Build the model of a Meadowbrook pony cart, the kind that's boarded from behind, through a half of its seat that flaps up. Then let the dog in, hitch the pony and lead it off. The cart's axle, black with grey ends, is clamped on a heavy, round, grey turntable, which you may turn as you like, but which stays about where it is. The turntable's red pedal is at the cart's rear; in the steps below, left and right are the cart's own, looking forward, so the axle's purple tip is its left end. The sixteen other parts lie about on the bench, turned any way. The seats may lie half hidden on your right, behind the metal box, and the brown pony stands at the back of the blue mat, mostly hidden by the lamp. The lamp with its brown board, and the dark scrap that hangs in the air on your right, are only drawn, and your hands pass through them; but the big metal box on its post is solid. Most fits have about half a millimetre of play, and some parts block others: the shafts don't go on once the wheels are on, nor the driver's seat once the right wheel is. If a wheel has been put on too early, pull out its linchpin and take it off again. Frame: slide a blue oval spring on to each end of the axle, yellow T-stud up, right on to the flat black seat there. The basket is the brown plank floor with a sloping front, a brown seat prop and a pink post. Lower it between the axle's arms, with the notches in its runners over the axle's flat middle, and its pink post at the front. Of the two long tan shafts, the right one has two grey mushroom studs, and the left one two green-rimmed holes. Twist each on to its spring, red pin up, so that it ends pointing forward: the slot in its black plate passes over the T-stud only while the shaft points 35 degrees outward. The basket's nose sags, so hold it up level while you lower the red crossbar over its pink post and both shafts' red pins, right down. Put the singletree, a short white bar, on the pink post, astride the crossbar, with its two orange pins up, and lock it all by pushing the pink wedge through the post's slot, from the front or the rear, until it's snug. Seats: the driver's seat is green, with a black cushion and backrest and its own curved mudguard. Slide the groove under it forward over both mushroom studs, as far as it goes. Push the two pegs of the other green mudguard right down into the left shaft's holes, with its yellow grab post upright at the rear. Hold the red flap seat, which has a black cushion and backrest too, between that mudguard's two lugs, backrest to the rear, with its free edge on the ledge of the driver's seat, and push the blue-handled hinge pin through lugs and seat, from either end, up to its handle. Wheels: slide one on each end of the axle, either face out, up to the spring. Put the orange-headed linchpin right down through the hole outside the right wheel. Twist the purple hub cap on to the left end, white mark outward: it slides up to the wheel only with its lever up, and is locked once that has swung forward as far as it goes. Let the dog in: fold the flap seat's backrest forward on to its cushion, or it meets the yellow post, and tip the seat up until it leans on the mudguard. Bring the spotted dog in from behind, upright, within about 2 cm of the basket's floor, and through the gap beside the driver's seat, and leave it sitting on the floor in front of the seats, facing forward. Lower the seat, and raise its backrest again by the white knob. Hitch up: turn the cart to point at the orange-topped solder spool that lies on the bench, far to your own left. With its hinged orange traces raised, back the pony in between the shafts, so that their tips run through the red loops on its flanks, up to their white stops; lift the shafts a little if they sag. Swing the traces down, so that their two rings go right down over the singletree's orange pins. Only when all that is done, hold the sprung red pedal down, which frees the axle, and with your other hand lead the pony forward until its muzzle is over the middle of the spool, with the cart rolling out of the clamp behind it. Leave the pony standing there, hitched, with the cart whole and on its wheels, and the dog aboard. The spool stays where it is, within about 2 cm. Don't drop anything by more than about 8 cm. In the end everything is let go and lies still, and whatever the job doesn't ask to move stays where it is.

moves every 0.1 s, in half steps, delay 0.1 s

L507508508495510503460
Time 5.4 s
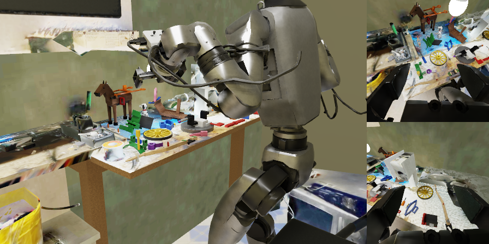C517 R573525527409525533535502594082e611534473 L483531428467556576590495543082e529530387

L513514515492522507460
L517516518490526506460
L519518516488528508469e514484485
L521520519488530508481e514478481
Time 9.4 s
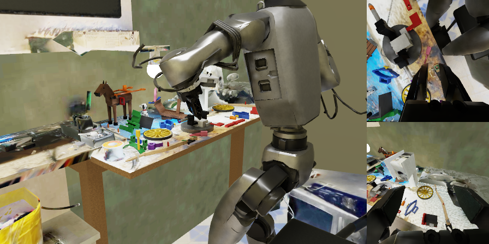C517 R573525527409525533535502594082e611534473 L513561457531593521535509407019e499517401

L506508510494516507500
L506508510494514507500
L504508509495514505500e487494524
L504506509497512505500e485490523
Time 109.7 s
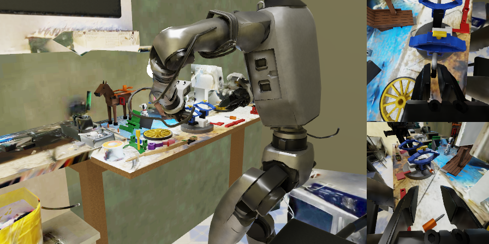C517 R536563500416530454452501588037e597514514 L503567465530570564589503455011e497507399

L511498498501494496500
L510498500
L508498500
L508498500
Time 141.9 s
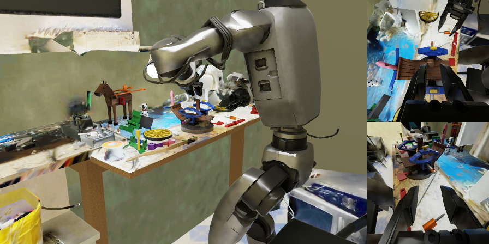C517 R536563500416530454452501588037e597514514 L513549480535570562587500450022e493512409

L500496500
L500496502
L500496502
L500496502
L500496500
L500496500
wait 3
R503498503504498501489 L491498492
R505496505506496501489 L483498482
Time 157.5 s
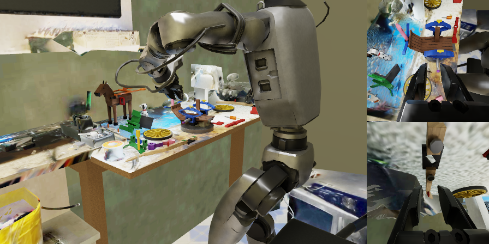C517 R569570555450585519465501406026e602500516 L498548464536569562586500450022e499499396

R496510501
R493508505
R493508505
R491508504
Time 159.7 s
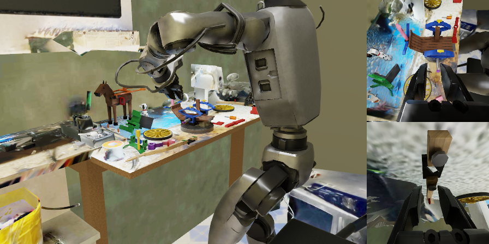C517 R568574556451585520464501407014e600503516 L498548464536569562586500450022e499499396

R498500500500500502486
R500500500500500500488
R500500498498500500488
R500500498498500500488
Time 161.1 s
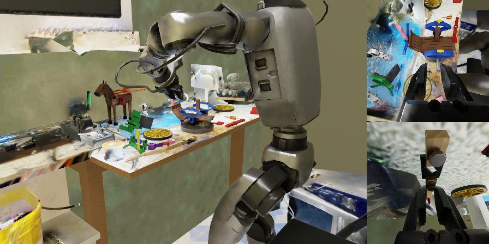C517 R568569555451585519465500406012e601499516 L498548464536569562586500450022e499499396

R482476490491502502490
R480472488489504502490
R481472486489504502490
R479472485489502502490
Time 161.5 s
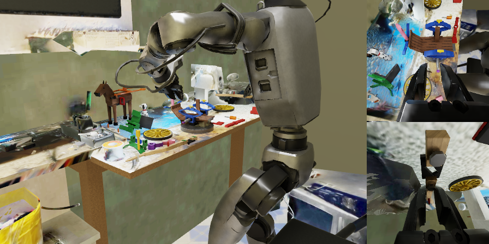C517 R566564554451586516463496407012e602495516 L498548464536569562586500450022e499499396

R479472485489502502490
R479472485489502502490
R482476488492502500490
R482476488491502502490
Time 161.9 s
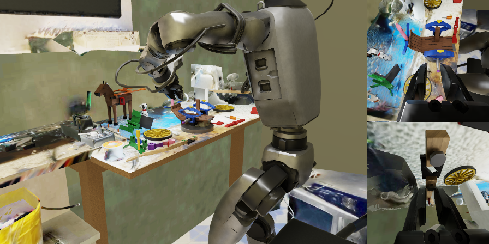C517 R563559552452587511462491408012e602492516 L498548464536569562586500450022e499499396

R481474486493504503490
R479470485493506503490
R477470485493504503490
R477470485493504503490
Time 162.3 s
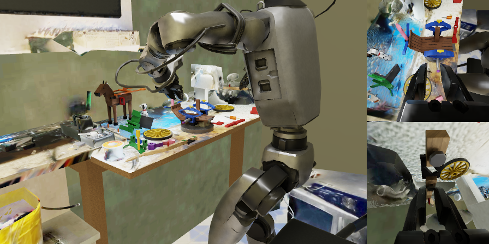C517 R560555550452587509460487410012e602489516 L498548464536569562586500450022e499499396

R479470485493504503490
R479470485493506503490
R480476488493504503490
R480474488495504503490
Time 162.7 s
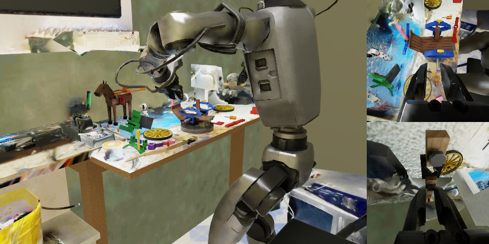C517 R558551548452587507457484411012e602487515 L498548464536569562586500450022e499499396

R481472486495506503490
R479468483497508503490
R478468481495508503490
R478468481495506503490
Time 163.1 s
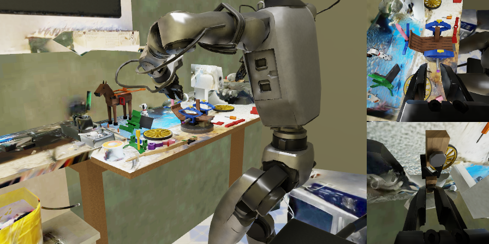C517 R556547546452587508453482414012e603485515 L498548464536569562586500450022e499499396

R478470481495506505490
R477470483497508505490
R479474483497506503490
R478472481497506505490
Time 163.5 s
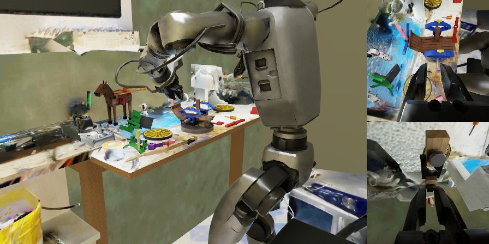C517 R553542543451587508448479417012e604483514 L498548464536569562586500450022e499499396

R480472479497506505490
R478470479497508505490
R476470477497508505490
R476470477496508507490
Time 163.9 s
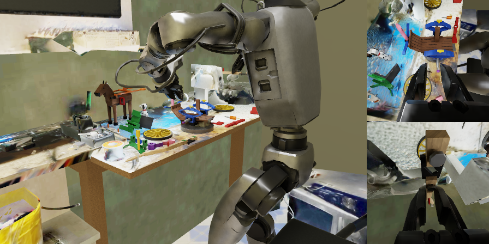C517 R551538541451587509445477420012e604482513 L498548464536569562586500450022e499499396

R477470475496508507490
R474470476496508507490
R478472479497506505490
R478474477499504506490
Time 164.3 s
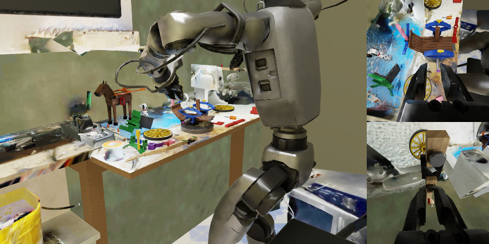C517 R548534537449585511440474424012e605480511 L498548464536569562586500450022e499499396

R478474477499504506490
R475472474499504506490
R473472476499506506490
R475472474501506506490
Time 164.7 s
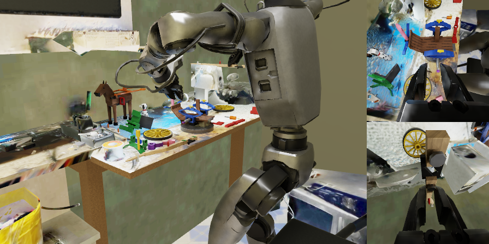C517 R546531534449585512438473426012e606479511 L498548464536569562586500450022e499499396

R475472474500506508490
R475472474500506508490
R476476477499504506490
R478476477
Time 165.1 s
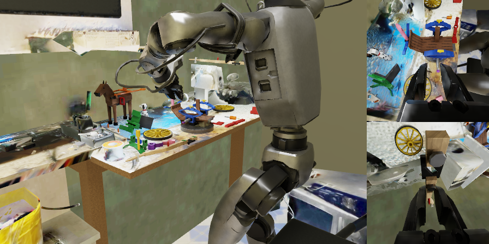C517 R543527530447584515435472429012e606479510 L498548464536569562586500450022e499499396

R477478475501502504490
R473478472502502502490
R472478469
R474478470502502502490
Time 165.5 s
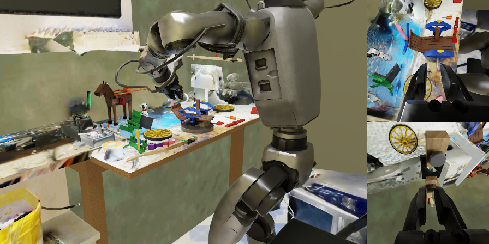C517 R540524527448583517434473430012e606478510 L498548464536569562586500450022e499499396

R476478470
R474480470502504502490
R477482475
R479486473
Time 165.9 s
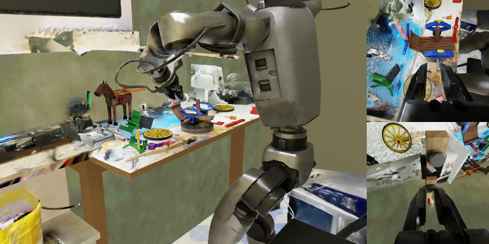C517 R536521523448583520432474432012e604479512 L498548464536569562586500450022e499499396

R479488473502500500490
R474488468504498499490
R474488468505500497490
R476488468
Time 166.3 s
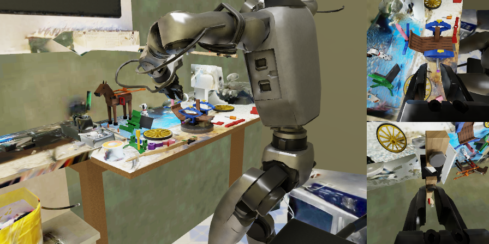C517 R534520519449583521432476431012e602480513 L498548464536569562586500450022e499499396

R478490469503500497490
R480490469505500497490
R481490473
R483496476503502497490
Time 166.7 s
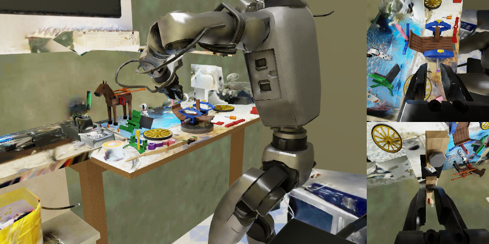C517 R530518514451584524431479431012e595481517 L498548464536569562586500450022e499499396

R481500475503502497490
R478504471503500495490
R479506473505502495490
R479506473505502495490
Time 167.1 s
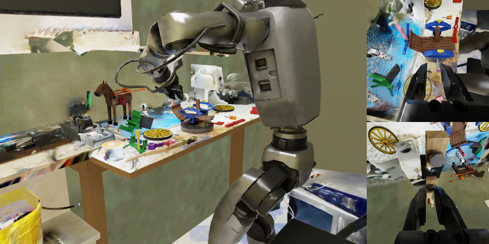C517 R526519509454586524430482431012e588483519 L498548464536569562586500450022e499499396

R479506475505502495490
R478504477505502497490
R481502482505502497490
R485508486504504499490e466488497
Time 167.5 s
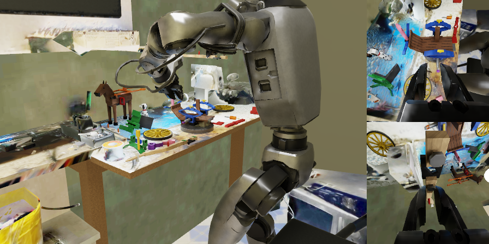C517 R523521505458587527428486431012e580483520 L498548464536569562586500450022e499499396

R483516486504506499490e464486494
R483524484502508498490
R483528482501508496490
R483522486503508497490
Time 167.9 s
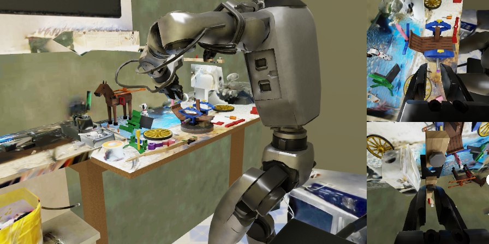C517 R521524503461587529426489434012e574483520 L498548464536569562586500450022e499499396

R481520486504508499490
R478518487504508499490e456486486
R482512490504506501490e466478485
R489520494500508500490
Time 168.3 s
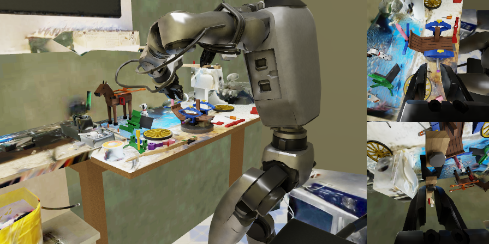C517 R517528501464587534422492437012e567484518 L498548464536569562586500450022e499499396

R495532493498510498490
R490530492500510500490
R487526495502508502490e468500487
R487526495502510502490e468496485
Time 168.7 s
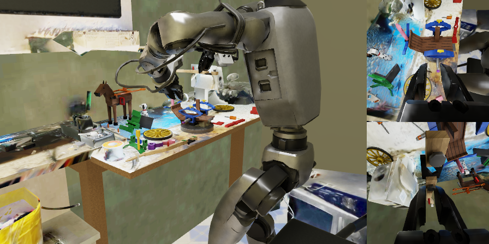C517 R517534500469589535418494443012e562484516 L498548464536569562586500450022e499499396

R489530496502510500490
R491532492500510500490
R491524496500508502490
R489518496501506504490
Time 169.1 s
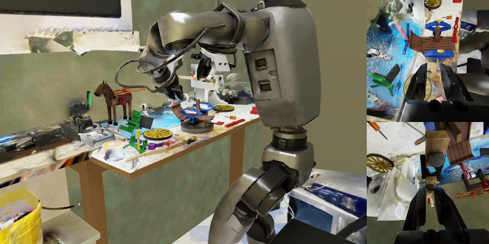C517 R516540500473589537414496448012e557485514 L498548464536569562586500450022e499499396

R491516496503506505490e478500487
R491516494503504505490e479498485
R495516495502504502490
R497518495500504502490
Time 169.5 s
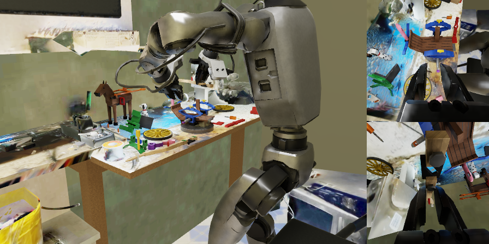C517 R516543500474588540413495452012e554486513 L498548464536569562586500450022e499499396

R495514493
R495512493500502502490
R491508492501502504490
R491508494
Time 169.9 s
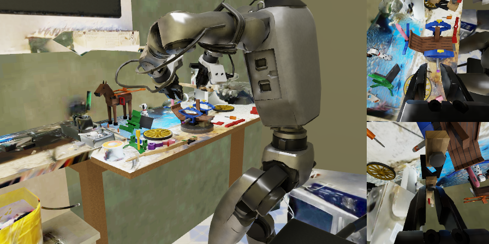C517 R516546500476588540411496455012e553488512 L498548464536569562586500450022e499499396

R493506494
R493506494501500504490e490498492
R492506490e486500489
R494508490500502502490
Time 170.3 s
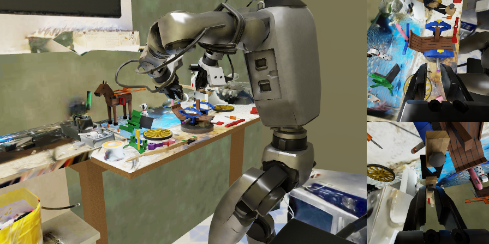C517 R515548500475588541410495456012e552489511 L498548464536569562586500450022e499499396

R495508493
R495508493
R497508493500500502490
R496510491500502502490
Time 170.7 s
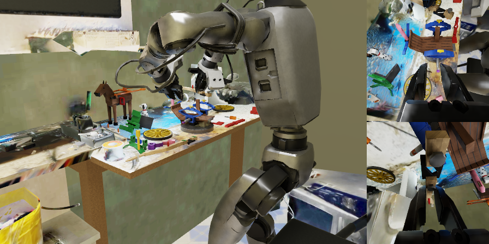C517 R515550500476588542409496458012e551490510 L498548464536569562586500450022e499499396

R494508490
R493502492
R493498492
R494498490
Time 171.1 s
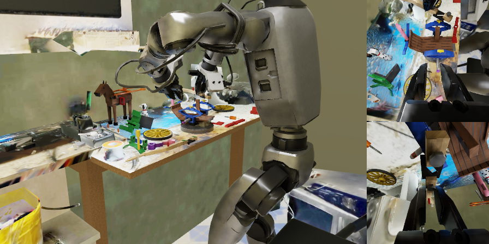C517 R516551500477588543408496460012e550491510 L498548464536569562586500450022e499499396

R494498490
R494498490
R494496490
R495496493
R497496495
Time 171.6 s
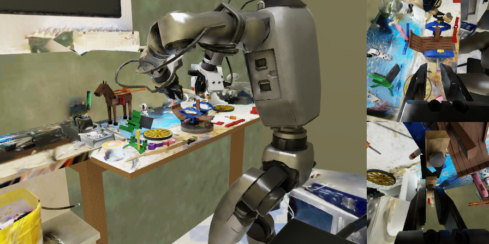C517 R515551500477587543409496460012e550491510 L498548464536569562586500450022e499499396

R497496495
R497496495
R497496495
R497498495
R497498495
R497498495
R497498495
R497498495
R497498495
R498498498
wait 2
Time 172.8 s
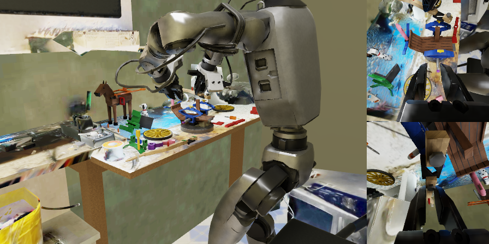C517 R515551499476587542409495459012e549491509 L498548464536569562586500450022e499499396

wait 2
R498502498501500504490
R498506498501498506490
R498510498500498508490
R502508500
R502504500
